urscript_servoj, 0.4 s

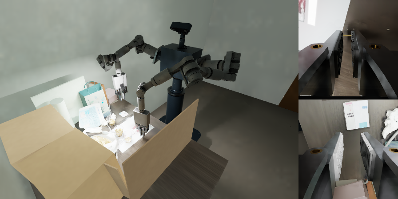R joints -32 70 66 -101 66 124 -15, 410 -210 147, 0 0 -100, 99 -15 0, 20. L joints -25 87 38 -69 -139 53 106, 501 98 39, 0 1 -100, -27 96 1, 9. Camera 969 581 779, -61 -55 -56, -67 74 0
servoj([-0.5655, 1.2257, 1.1492, -1.7595, 1.1605, 2.1677, -0.2590]) # right
rq_move(193) # right
servoj([-0.4362, 1.5162, 0.6655, -1.1977, -2.4244, 0.9284, 1.8471]) # left
rq_move(225) # left

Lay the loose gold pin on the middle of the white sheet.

rq_move(192) # right
servoj([-0.3893, 1.7102, 0.6121, -0.8817, -2.4816, 1.0734, 1.8765]) # left
rq_move(233) # left
